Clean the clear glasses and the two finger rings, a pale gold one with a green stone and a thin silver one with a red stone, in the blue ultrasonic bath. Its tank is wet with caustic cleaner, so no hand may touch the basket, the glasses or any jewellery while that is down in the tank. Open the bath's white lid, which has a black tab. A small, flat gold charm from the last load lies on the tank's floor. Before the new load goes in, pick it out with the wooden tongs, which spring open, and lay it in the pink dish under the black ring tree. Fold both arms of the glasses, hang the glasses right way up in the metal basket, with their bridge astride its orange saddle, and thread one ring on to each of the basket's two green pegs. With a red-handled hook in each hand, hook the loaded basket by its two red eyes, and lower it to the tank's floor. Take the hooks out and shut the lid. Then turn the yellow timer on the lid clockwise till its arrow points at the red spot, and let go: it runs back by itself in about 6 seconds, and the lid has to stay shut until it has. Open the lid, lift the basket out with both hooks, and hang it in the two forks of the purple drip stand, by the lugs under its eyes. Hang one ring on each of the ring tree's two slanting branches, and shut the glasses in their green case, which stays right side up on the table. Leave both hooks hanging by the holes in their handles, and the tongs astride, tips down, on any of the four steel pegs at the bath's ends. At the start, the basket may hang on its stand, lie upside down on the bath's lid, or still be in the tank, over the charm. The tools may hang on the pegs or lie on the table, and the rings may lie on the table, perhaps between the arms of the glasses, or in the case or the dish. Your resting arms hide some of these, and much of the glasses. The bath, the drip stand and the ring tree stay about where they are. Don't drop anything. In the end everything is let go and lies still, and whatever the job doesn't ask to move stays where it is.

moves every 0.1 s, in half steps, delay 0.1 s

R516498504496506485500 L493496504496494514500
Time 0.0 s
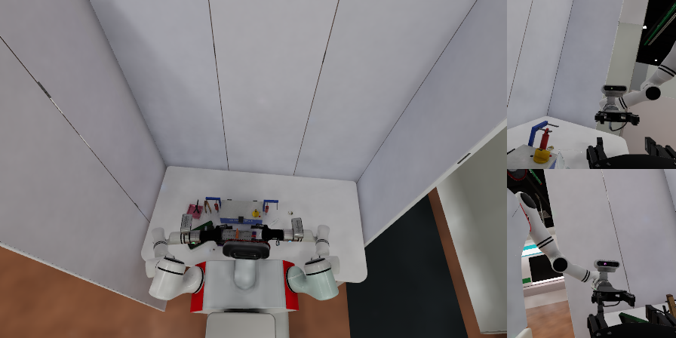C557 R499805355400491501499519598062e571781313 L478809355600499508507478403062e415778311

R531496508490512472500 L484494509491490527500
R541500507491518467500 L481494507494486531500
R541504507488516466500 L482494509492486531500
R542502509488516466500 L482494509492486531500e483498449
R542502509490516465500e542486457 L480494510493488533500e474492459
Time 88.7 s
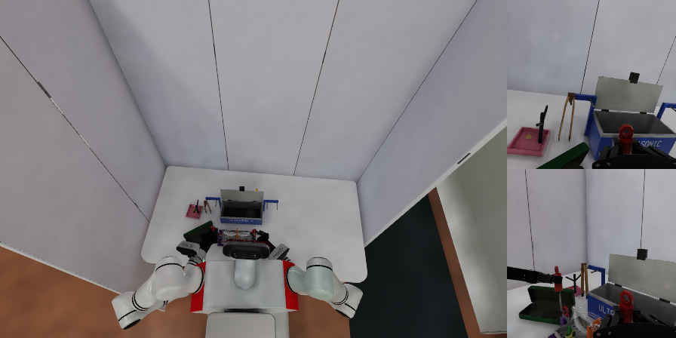C557 R501824364434517573574500567018e588775278 L455825369532533589594479474018e395764269

R504476501 L496474499
R504464501 L498460499
R506458498 L500454500
R506450500 L500446500
R506450498 L499444498
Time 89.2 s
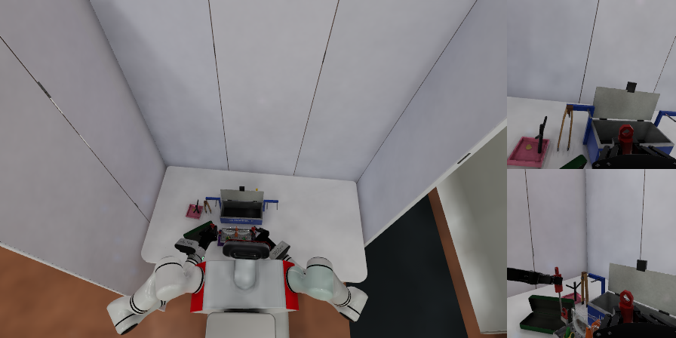C557 R501815365434516573574500567018e590772275 L455816369532533589594479474018e395761265

R505448505 L501444504
R507454510497500497490 L503446510500500500490e529494456
R507470531498500492490 L510462528501498504490e529518484
R505486546499500490490 L515478546501498504490
R503498555499500490490 L517490553501498502490
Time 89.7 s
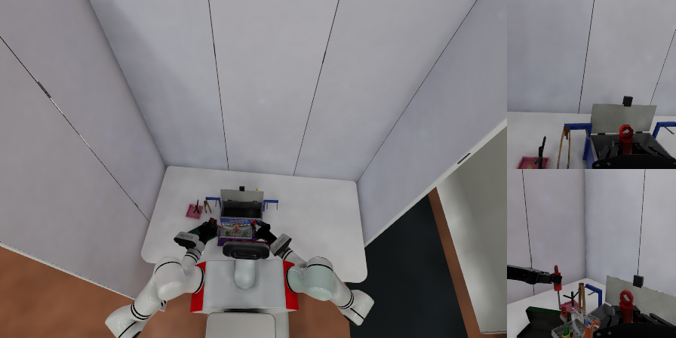C557 R502804369435519573574498567018e592770273 L456805373531534589595484473018e398760260

R502496558500500492490 L518494555502498508490
R502498558500500492490 L520498555502498508490
R502500558499500490490 L520498555502500508490
R502500558499500490490 L520498555503500510490
R501498554500500492490 L517496553502500508490
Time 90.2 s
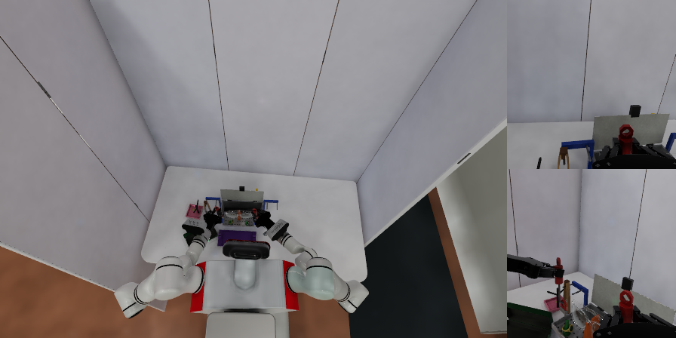C557 R503804385437527573574491567018e591774284 L461805388527535590596492474018e395768280

R499498534 L512496534
R497498528501498496490 L510496528504500505490e511512526
R500500531 L512498528502500506490e514514527
R501496533501500496490e490508524 L512496530501500504490
R501498525e488508516 L511496524
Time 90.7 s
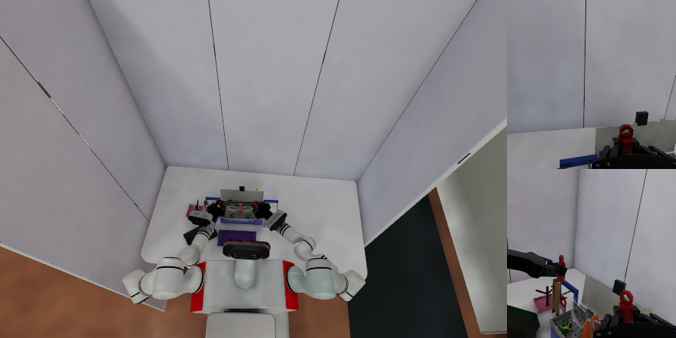C557 R503804393438529573573487567018e590776292 L463804395525535590597496475018e397771290

R499502517498500499490 L505502519503500503490
R500504515 L506504513
R500504515 L507504510
R501504512 L508502512501502502490
R501502512499500498490 L508502512
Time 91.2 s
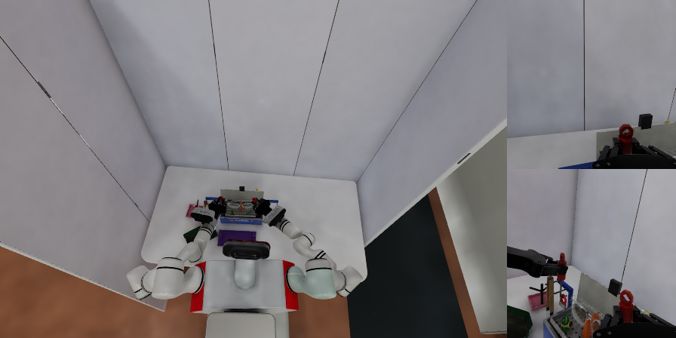C557 R503806397438531572572486568018e588776296 L464805399524534591597498475018e399773294

R499502511 L505502511501500504490
R500502508 L506502507
R499500504 L505500503
hold
hold
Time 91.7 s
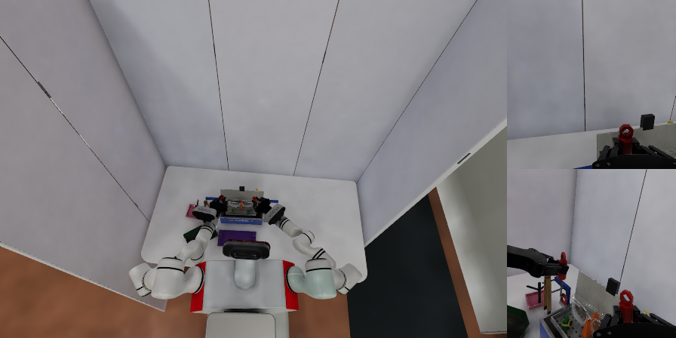C557 R503806399439532572572485568018e588776298 L464806401523535591597500475018e401774296

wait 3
R501512502 L504514501
R503526503 L505530503
R502542499 L504544501
R500544500 L504548499
R499548498 L502550499
R498546501 L500550500
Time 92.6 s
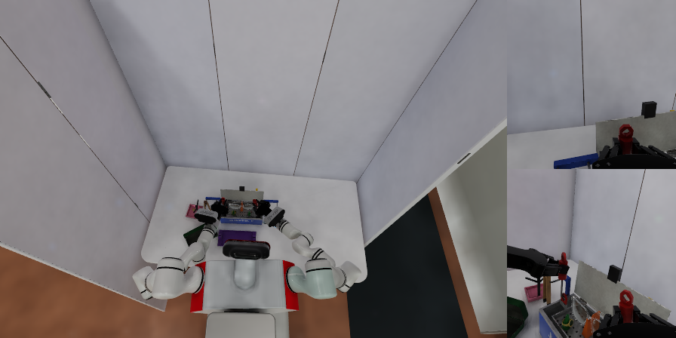C557 R504816399439532572572486567018e588776300 L465815402523535591597500475018e404776293

R498542501 L500546500
R498536501 L500540500
R498526499 L500530500
R496520499 L499526498
R498516499 L498520499
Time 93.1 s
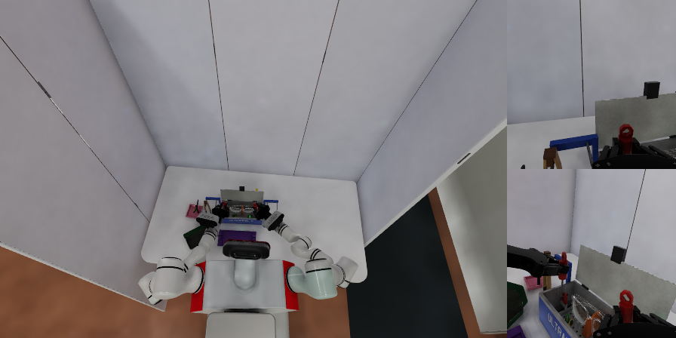C557 R504826399439532572572485567018e588776304 L465825402524534591597500475018e410779290

R497516497 L497518497
R500512494 L495512495
R501510489 L492508492
R503506487 L493506490
R502508485 L492506488
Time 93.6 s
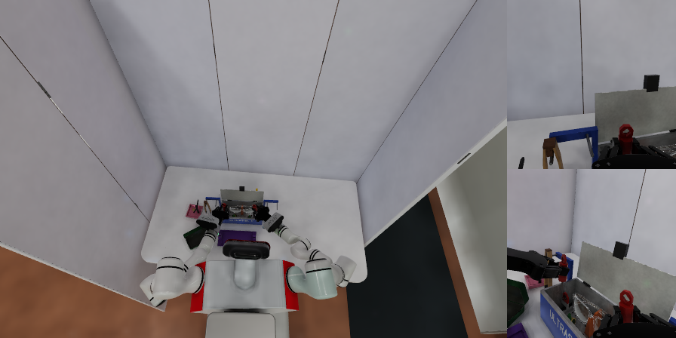C557 R503828398439531573572486567018e587776304 L465828400524534591597500474018e411780288

R501506487 L493504490e488494501
R501506487 L493502490e486494502
R501504487 L493500490
R502504485 L490500488
R501504487 L492502492
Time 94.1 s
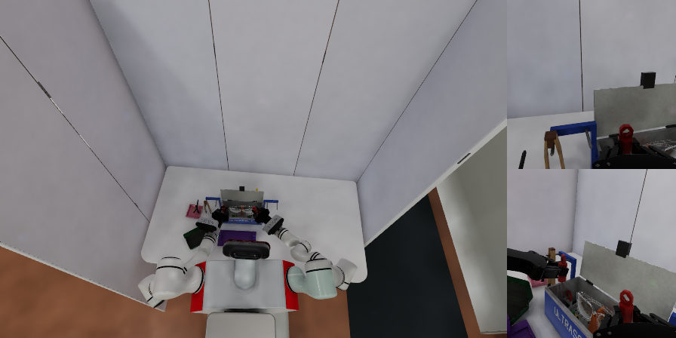C557 R503828396439531573572486567018e587777302 L465829398524534591597500474018e410779287

R500506494 L493502498
R501504498 L496500499
R501504498 L496500499
R502504499 L494502500
R504504499 L494502500
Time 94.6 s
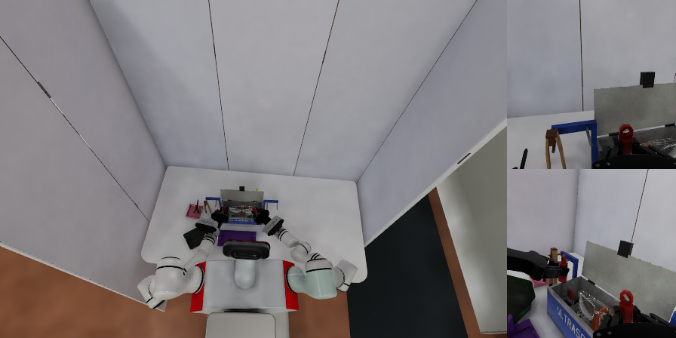C557 R503828395438531572572486568018e587777301 L464829397524534591597500474018e409779287

R502504499 L496502499
hold
hold
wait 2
R500470500 L498476501
R500442500 L498452501
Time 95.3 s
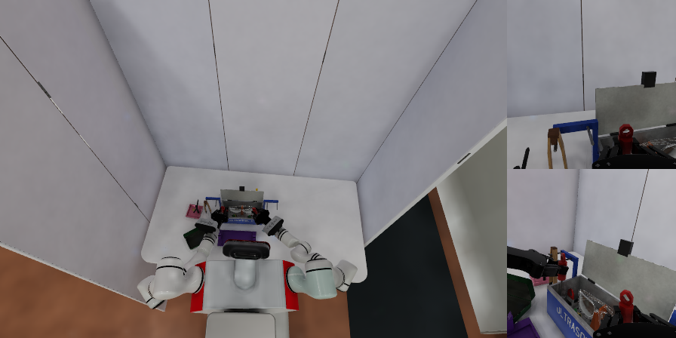C557 R503827394438532572572485568018e588776299 L464828397524535591597501474018e408778287

R509436481501500502490 L498430501
R519456457497500503490 L496428499
R529482442495502504490 L478452494
R534498436495502505490 L457480489
R532508431493502506490 L444492485
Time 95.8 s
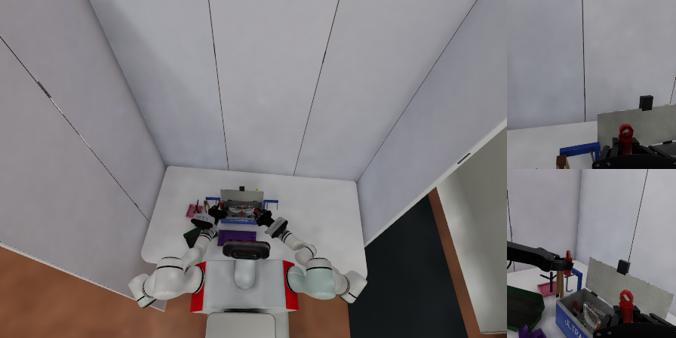C557 R506816386437530572572488568018e593773290 L461815396524534591597500475018e402774286

R522500459 L468492490
R536500471496502507490 L476496494
R554498470495502512490 L475496492
R570504468494502508490 L465496493e495488468
R562514497496500507490 L482496495e500494477
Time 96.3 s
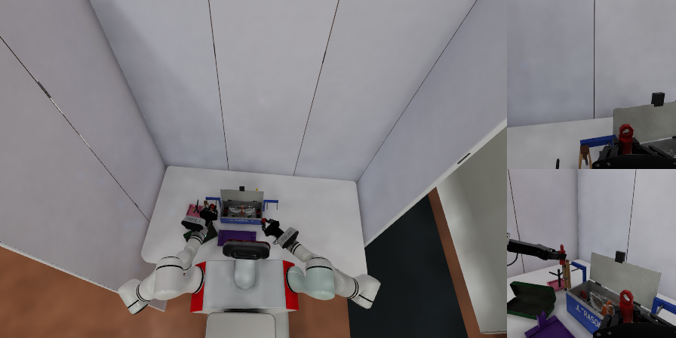C557 R515817374436529571574497567018e601764286 L451814393524535591597500475018e397770281

R556528528496500509490e524470572 L496496499
R551528540496500509490 L504496501
R534528547498500509490 L504496501
R520532548 L504496501
R505528540501498504490 L504496501
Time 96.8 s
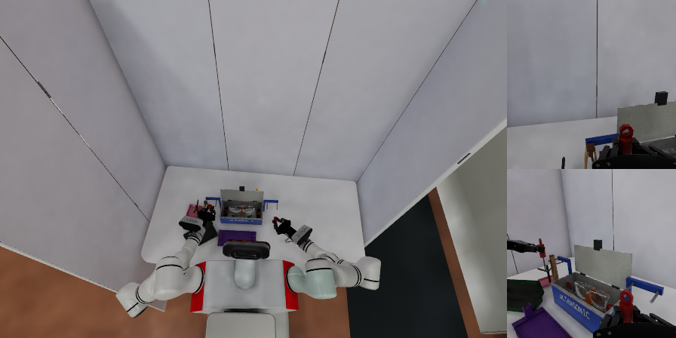C557 R530827382435528571575506566018e605759300 L450814393523535591597500475018e397769279

R500520531500498506490 L502498499
R499510519
R496506516
R500510515
R500512516
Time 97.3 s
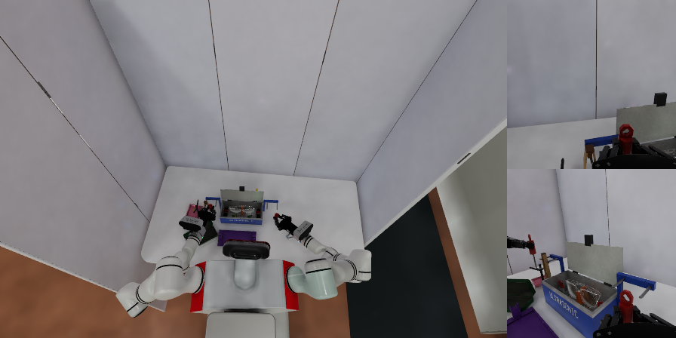C557 R531831388434527570574507567018e601762307 L450814393524534591597500475018e397769279

R497508513499500502490
R496506509e489514499
R498506509e489514497
R502508508
R500508508499500502490
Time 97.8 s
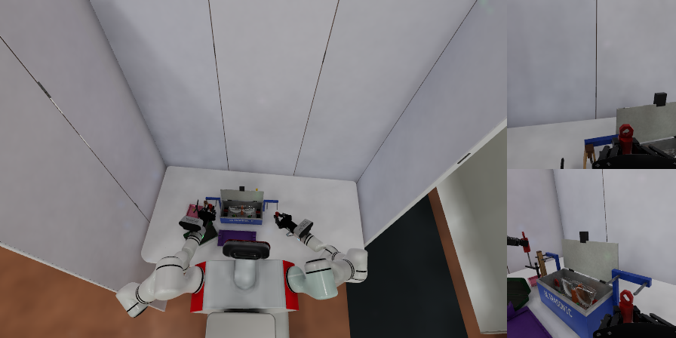C557 R532834391434528570574508566018e599765309 L450814393524534591597500475018e397769279

R498504509
R495500504
R494498502
R496498501
hold
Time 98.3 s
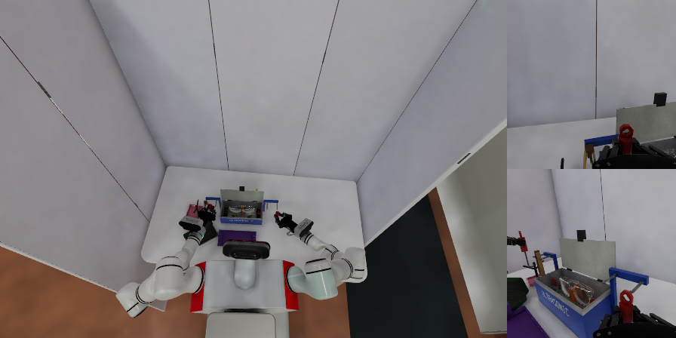C557 R532834392434527570574509566018e597766310 L450814393524534591597500475018e397769279

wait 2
R498498507
R499500517501498502490
R498500521
R495498520
R496500516
R500504515
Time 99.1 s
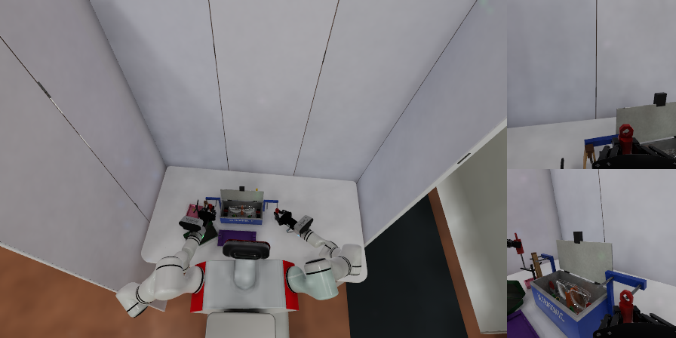C557 R532835396433527570574510567018e595767313 L450814393524534591597500475018e397769279

R497502513
R497500513
R497502513e489510499
R497502511e487512499
R499504504500500500515
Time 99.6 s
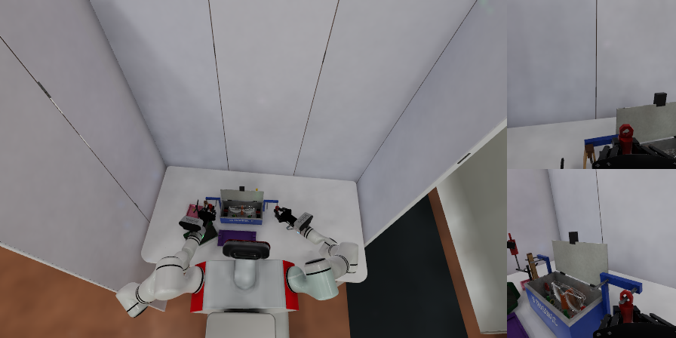C557 R532835400433526569573510567018e593768315 L450814393524534591597500475018e397769279

R501502502500502500515
R498498501500500500513
hold
R504502501
R504502501
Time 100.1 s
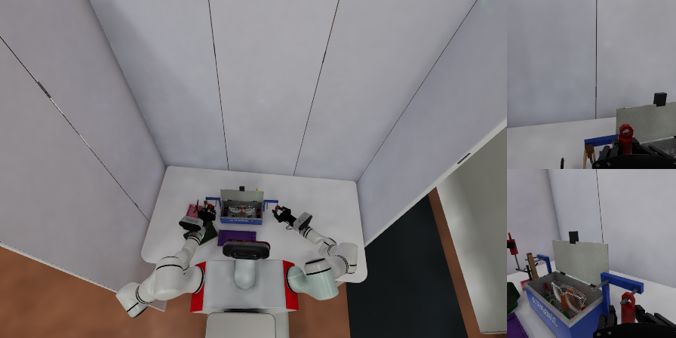C557 R532835400433526569573510567032e592768315 L450814393524534591597500475018e397769279

hold
hold
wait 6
R516494483
R532486466
R536478467497502497500
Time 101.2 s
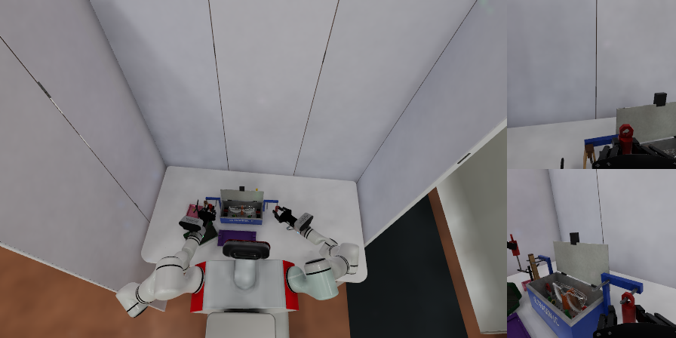C557 R534834397433526569573510567032e596765313 L450814393524534591597500475018e397769279

R526470476496502495500
R501440504491506490500
R484422523486508485500
R471408531483506484500
R473420530479508479500
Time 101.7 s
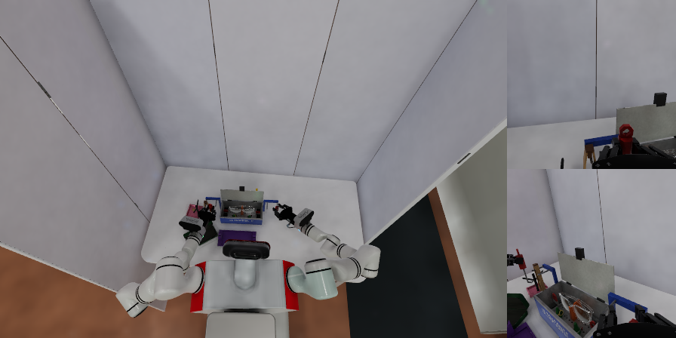C557 R531819397436535568575511565032e606755309 L450814393524534591597500475018e397769279

R453430538479508479500
R438450544477508477500
R432476540478506481500
R431488536483504484500
R437498536484504486500
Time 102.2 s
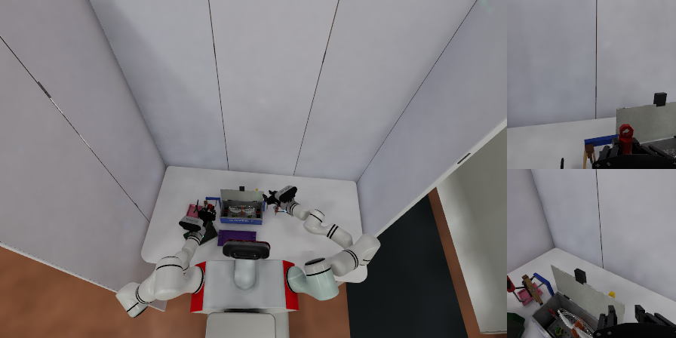C557 R517806407449558564582509557032e601752321 L450814393524534591597500475018e397769279

R432492540486504485469e420502591
R432494538484504486469e410494587
R426498531482502486481
R455496517492500492500
R455494517492502492500
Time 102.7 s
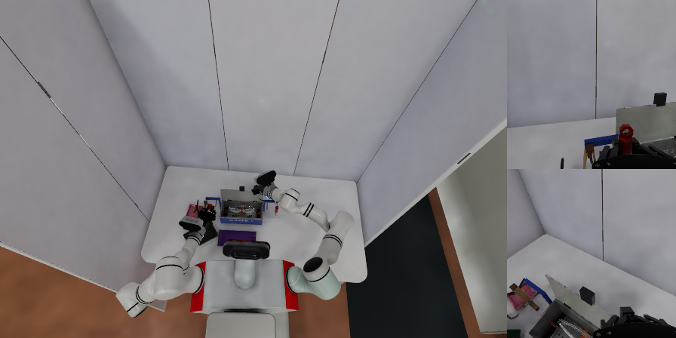C557 R503805417460572557585506553000e581750343 L450814393524534591597500475018e397769279

R461504523486506487500
R446494521486502487500
R456496512489502491500
R466496512492502492500
R471498508492500494500
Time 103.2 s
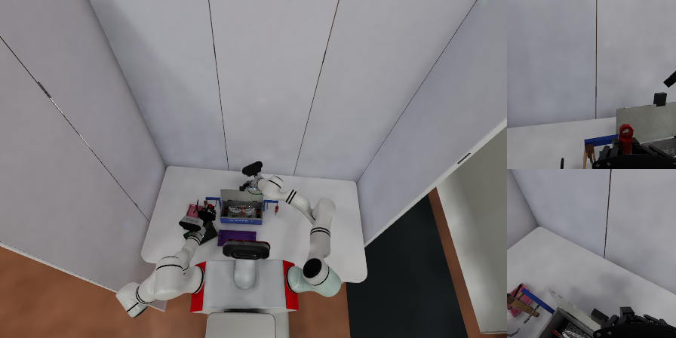C557 R494806422470581551588502548000e565743352 L450814393524534591597500475018e397769279

R475496507493500496500
R478498504493502496500
R482500503495502495500
R480500503495500497500
R482500503495500497500
